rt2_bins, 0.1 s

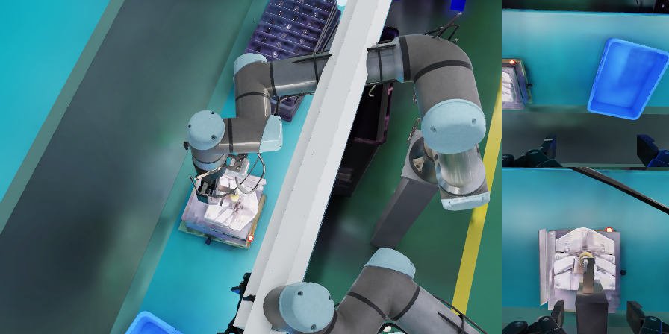R 538 54 236, 1 -1 -100, -3 100 -1, 71. L 378 369 420, 46 2 -89, -2 100 1, 88. Camera 261 574 1660, 13 -38 -92, -95 -33 0

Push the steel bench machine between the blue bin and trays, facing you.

0 128 128 141 128 128 128 51 128 128 128 128 128 128 0
